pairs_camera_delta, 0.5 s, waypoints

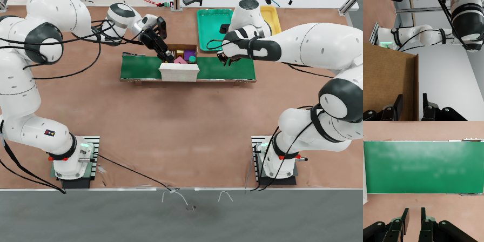R 233 -294 1064, -1 33 94, 100 0 1, 22. L -47 -274 936, 67 72 -19, 2 -27 -96, 34. Camera 1124, 1 -33 -95

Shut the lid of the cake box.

R: position x=+0 y=+0 z=+0 | L: position x=-1 y=-16 z=+3 rotation rx=+1.5 ry=+0.0 rz=+0.0 grip=+1
